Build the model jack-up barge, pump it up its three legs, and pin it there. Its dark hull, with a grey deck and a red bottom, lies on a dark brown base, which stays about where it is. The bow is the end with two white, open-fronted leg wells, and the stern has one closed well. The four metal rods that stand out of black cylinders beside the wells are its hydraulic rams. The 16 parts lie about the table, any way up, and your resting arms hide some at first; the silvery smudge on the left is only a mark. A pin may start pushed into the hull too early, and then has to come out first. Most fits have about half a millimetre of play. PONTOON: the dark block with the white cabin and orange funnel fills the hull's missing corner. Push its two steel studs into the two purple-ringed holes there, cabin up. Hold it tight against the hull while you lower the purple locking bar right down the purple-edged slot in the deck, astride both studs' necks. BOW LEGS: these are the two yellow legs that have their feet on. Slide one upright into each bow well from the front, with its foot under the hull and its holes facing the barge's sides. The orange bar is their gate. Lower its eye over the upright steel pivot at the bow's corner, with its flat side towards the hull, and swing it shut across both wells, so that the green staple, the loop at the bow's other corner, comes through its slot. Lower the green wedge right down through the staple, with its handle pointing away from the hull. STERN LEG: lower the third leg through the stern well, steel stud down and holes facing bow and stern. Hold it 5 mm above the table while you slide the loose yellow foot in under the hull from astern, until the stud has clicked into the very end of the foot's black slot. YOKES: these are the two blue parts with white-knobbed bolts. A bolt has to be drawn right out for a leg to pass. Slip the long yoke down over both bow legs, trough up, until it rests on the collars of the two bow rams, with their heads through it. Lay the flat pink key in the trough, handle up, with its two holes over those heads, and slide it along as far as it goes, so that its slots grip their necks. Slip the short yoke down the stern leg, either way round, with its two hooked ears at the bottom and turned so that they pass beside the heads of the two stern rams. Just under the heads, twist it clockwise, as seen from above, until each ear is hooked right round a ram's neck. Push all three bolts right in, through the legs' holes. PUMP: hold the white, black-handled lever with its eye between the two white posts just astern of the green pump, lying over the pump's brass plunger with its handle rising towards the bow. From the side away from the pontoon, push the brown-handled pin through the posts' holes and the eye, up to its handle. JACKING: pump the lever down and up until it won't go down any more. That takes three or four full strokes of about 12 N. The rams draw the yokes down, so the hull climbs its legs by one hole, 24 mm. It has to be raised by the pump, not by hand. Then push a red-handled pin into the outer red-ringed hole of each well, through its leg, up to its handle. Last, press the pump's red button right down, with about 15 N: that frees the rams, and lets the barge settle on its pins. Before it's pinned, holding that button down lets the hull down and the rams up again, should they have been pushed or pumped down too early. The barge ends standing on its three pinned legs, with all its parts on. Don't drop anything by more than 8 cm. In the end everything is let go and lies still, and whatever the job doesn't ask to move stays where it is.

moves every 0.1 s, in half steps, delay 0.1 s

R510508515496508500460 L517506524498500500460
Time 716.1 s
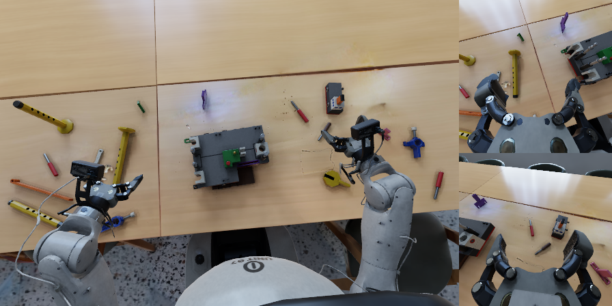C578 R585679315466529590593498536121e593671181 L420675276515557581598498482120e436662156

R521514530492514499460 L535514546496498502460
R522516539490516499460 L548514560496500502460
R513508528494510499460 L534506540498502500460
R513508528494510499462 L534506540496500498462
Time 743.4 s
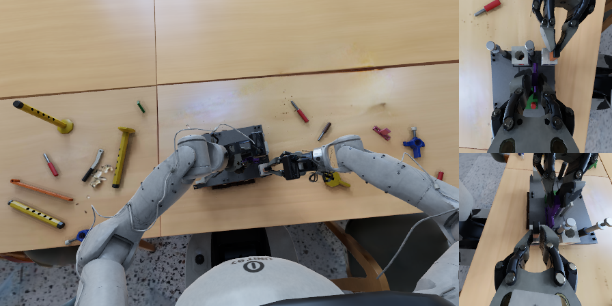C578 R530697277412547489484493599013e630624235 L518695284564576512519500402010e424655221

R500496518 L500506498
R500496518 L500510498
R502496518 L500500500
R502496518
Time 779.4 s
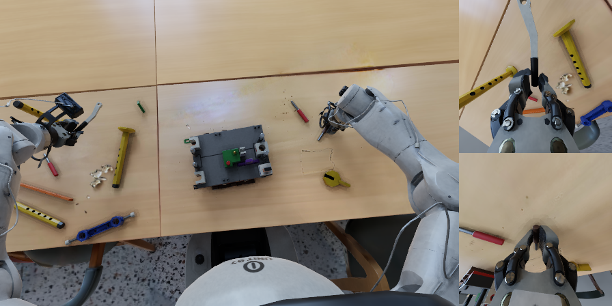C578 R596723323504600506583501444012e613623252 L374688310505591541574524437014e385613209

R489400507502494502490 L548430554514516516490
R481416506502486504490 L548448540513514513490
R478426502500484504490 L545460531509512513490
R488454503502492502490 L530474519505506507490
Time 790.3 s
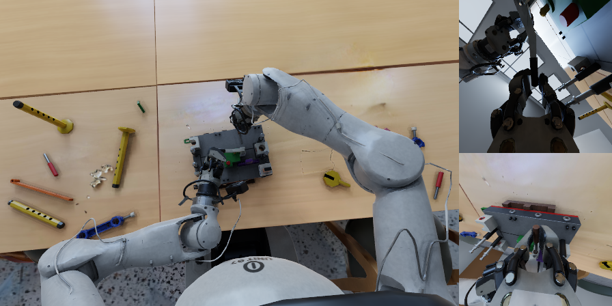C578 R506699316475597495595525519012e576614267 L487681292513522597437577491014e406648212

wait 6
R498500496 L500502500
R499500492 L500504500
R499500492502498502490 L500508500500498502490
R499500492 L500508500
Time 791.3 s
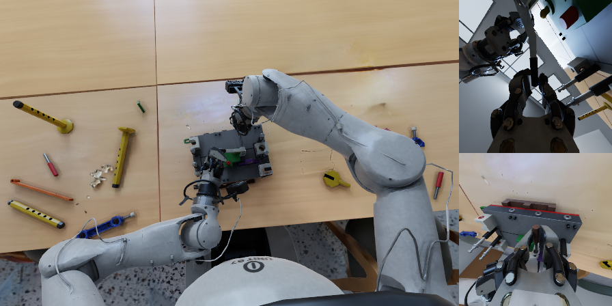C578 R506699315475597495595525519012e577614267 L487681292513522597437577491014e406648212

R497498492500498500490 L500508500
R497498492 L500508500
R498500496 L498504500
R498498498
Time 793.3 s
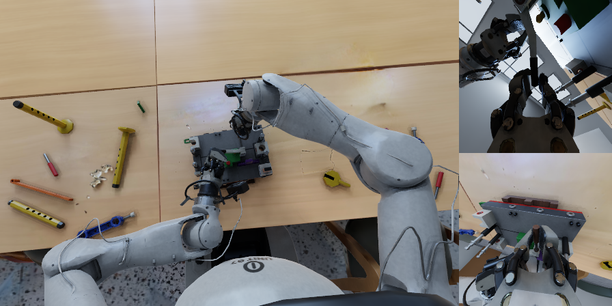C578 R505699312475597496594526521012e579614267 L487683292512522597437577491014e407649212

R503500490
R503502488
R501500488
R504500486
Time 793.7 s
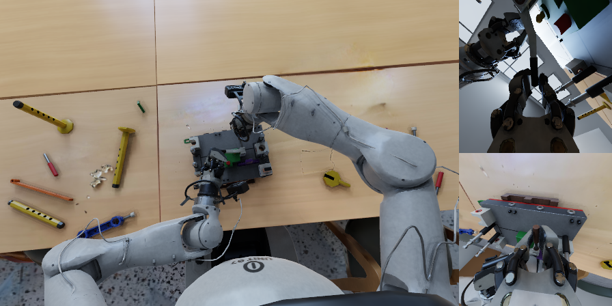C578 R506699311475597496594525521012e581614267 L487683292512522597437577491014e407649212

R504502484
R504502482
R504500482
R504500482
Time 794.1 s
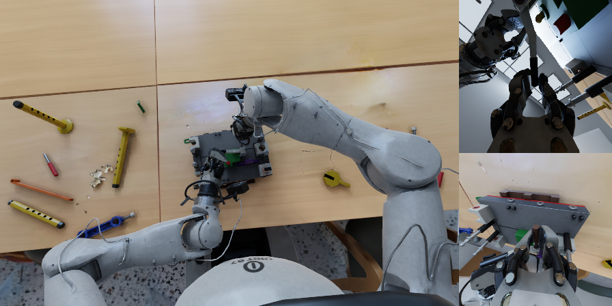C578 R506699308475597496594525521012e583614267 L487683292512522597437577491014e407649212

R504500482
R504502482
R502502478
R500500500500500500490
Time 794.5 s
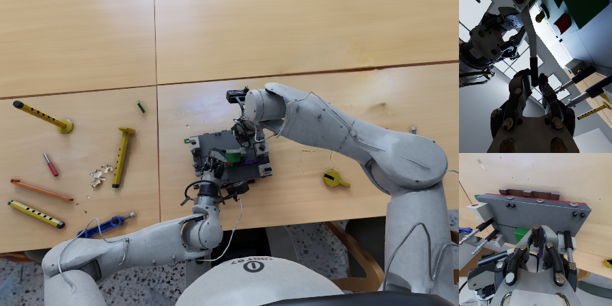C578 R507699307475597498594525521012e585614266 L487683292513522597437577491014e407649212

R500500500
hold
hold
hold
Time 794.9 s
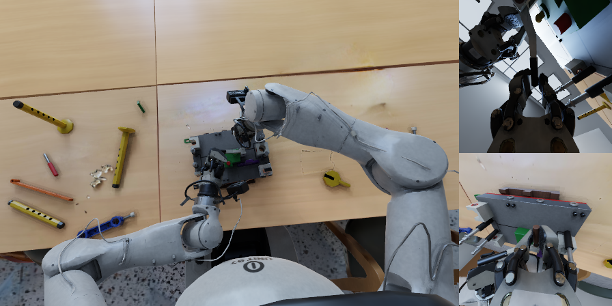C578 R507699307475597497594525521012e585614266 L487683292513522597437577491014e407649212

R500502498
R500504498496500500490
R500504496
R501502494
R501502490
R500502486
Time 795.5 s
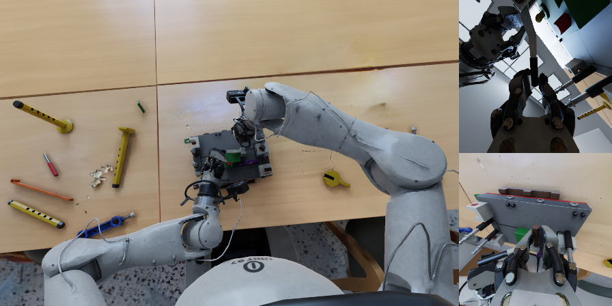C578 R507699307475597497594525521012e585614266 L487683292512522597437577491014e407649212

R500502482
R500504478
R501504476
R501504474
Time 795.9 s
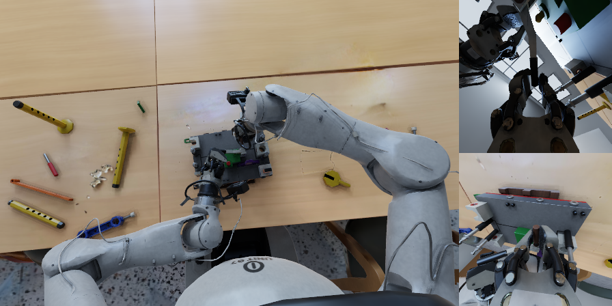C578 R507699306475597498595525521012e586614266 L487683292513522597437577491014e407649212

R501504476
R498504480
R498506482496498500490e498492502
R498506480494496499490e496490502
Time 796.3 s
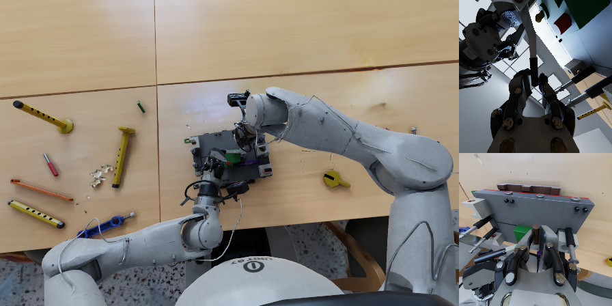C578 R508699304475597497595525520012e587614266 L487683292512522597437577491014e407649212

R500504486
R500504486
R500504486
R499504488
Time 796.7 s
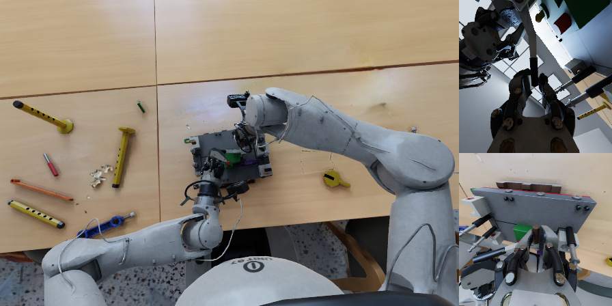C578 R508699303475597497594525521012e587613266 L487683292512522597437577491014e407649212

R499504488
R499504488
R499504488
R499504488
R499504488
R499504488
R498504486 L498506498503500494490
R498504486 L494512497505500489490
R498504486 L492514497506500487490
R498504486 L494510497503500492490
R498504484 L496510498501500494490
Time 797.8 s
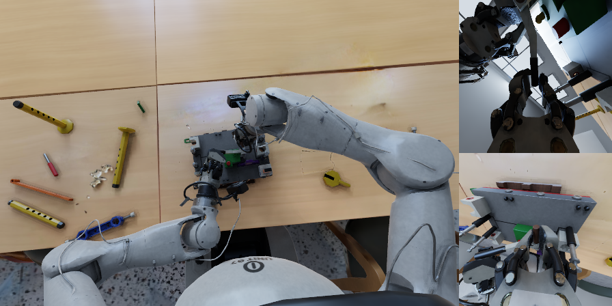C578 R508699303475597497594525521012e587612266 L486685292514518597442582493014e407649211

R498506484 L494510497501500492490
R498506484 L494512497503500490490
R498506484 L494514497503500490490
R498506484496500500490 L494510497503500494490
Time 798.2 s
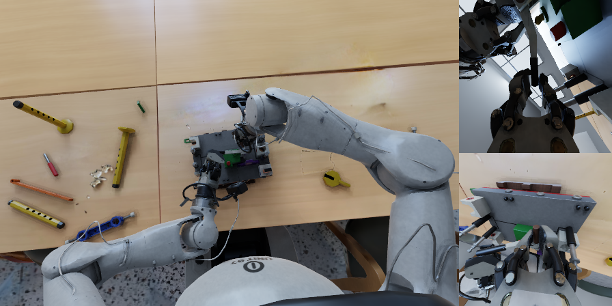C578 R508699303475597497595525521012e587612266 L486686292515515598448585495014e406649210

R498506484e496492502 L496506498
R498506484e496492502 L498504498
R498506484
R498506484
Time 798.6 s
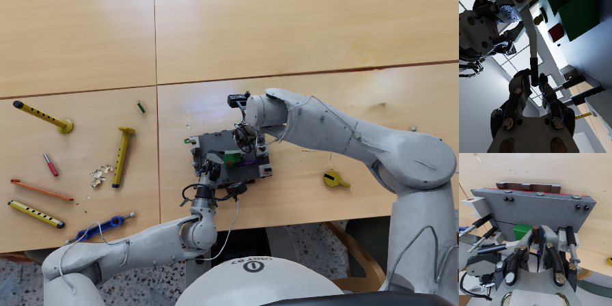C578 R508699303475597497595525520012e587611266 L485687292515514598449586496014e406649209

R498506484
R498506484
R498506484
R498506484
R498506484494498499515 L498502500498500500524
R498506484494498499515 L500502500498500500524
R498504484496498500512 L500500500500500500519
R499502494
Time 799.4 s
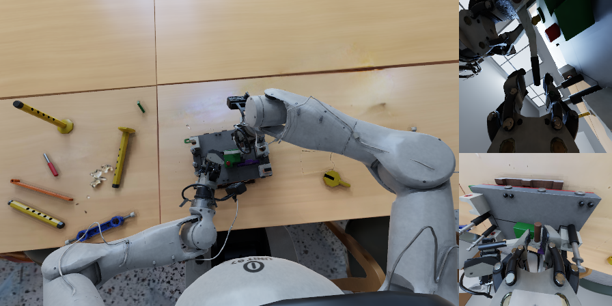C578 R507699301475597495595525520024e587611267 L485687291515514598449586495034e406649209

R500502496 L502496500
R502502500 L502496500
L502496502
R506478517 L497486473
R511454531 L492474447
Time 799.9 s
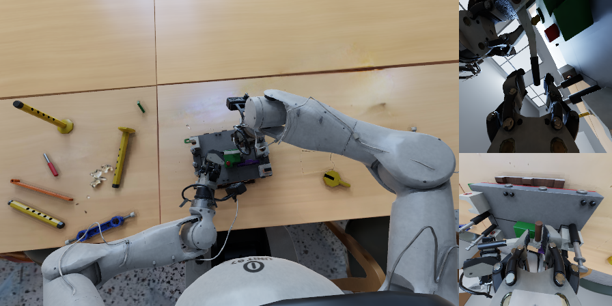C578 R507699301475597494594525521025e587611267 L485687291515514598449586495036e405649208

R513438546 L489474432
R529460548510494503514 L465486450492502497517
R545482551520488504514 L443498468486502496517
R553496546520490502509 L434500479486500498511
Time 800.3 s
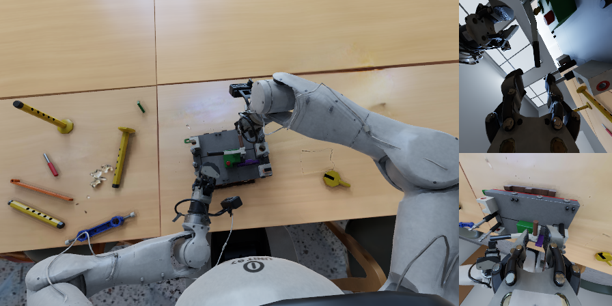C578 R511690309474596498593526525033e589606266 L479684280515517597450586492046e399644203

R550500536520490504500 L436502483488502499500
R553504534522488504500 L433504485486502496500
R557506532520488504500 L429504486486500498500
R538504520512492501500e534512486 L456496493492500499500
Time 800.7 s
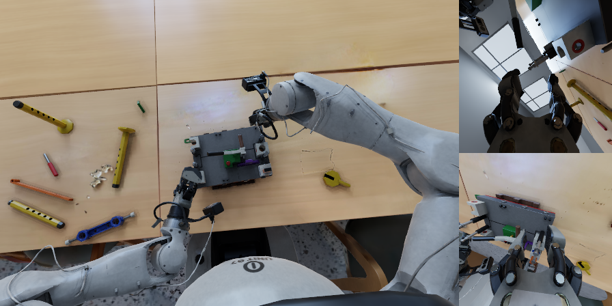C578 R521690317470595510590524537038e598605264 L465686276516528595451586484052e389632197

R541506511512494503500e544516481 L454498495492502499500
R544512501515490510500 L443500492490502497500
R560516503517488508500 L424502492488500499500
R540514498510492503500 L456498497492500499500
